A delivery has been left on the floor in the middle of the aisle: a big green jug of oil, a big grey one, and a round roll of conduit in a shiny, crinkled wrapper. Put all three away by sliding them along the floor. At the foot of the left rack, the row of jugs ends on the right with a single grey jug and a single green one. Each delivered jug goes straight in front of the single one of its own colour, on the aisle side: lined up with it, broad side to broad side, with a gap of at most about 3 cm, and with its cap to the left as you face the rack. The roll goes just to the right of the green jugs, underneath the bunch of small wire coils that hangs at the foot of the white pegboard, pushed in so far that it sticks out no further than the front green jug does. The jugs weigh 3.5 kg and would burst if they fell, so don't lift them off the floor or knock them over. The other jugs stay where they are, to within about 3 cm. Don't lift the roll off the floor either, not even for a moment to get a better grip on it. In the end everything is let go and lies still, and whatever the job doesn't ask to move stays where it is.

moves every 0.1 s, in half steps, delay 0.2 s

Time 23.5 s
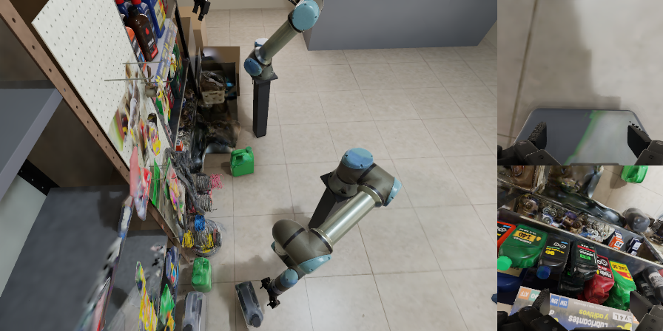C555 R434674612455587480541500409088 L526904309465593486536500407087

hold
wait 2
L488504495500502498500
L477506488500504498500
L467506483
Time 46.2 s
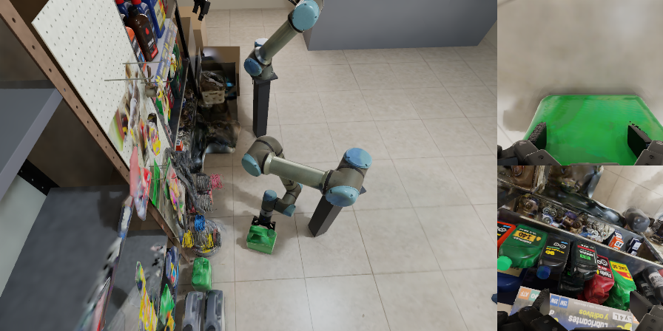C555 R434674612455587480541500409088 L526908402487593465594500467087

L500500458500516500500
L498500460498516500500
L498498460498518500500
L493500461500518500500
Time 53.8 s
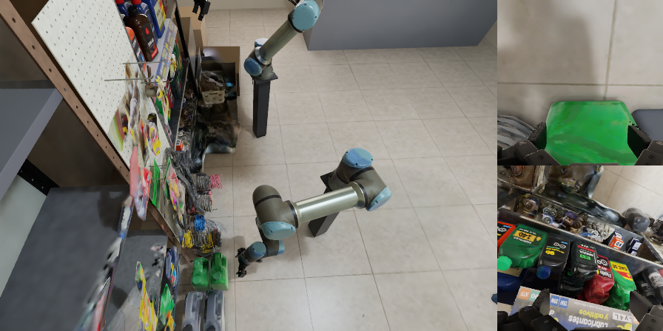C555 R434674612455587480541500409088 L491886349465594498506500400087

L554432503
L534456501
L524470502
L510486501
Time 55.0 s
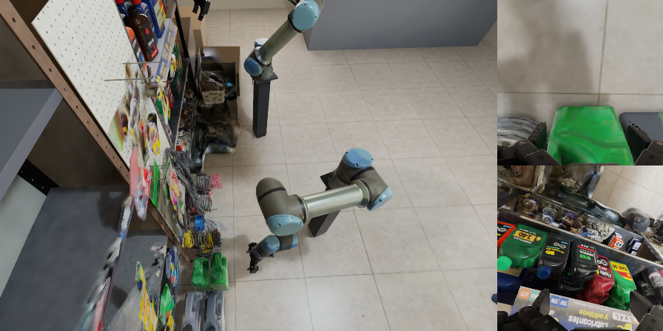C555 R434674612455587480541500409088 L503872349466594498506500400087

hold
hold
hold
hold
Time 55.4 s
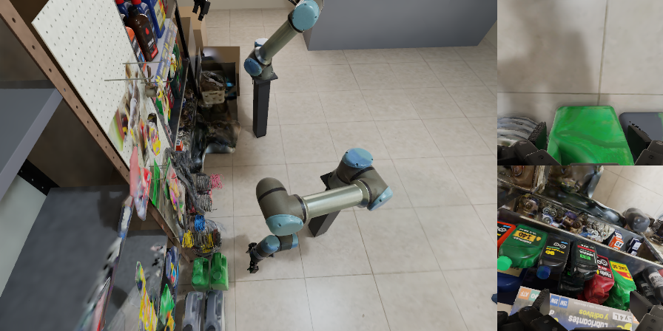C555 R434674612455587480541500409088 L503871349466594498506500400087

hold
hold
hold
hold
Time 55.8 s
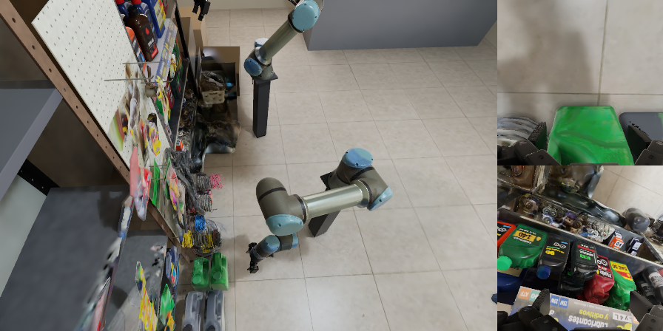C555 R434674612455587480541500409088 L503871349466594498506500400087

done
